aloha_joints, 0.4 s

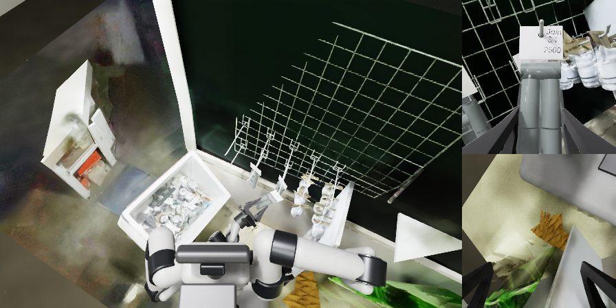R joints -62 96 -124 -142 -37 26 -59, 19 -235 578, -40 -7 -91, 84 36 -40, 89. L joints 27 26 -51 -124 -38 -15 1, 284 -171 701, 58 -78 26, -68 -63 -38, 41. Camera -126 -45 1822, 50 1 -86, 1 -100 0
[0.465, 0.447, -0.897, -2.170, -0.666, -0.265, 0.019, 0.46, -1.077, 1.680, -2.159, -2.479, -0.653, 0.458, -1.022, 0.99]

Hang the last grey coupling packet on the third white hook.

[0.424, 0.283, -0.836, -1.954, -0.594, -0.425, -0.016, 0.31, -1.077, 1.680, -2.159, -2.479, -0.653, 0.458, -1.022, 0.99]
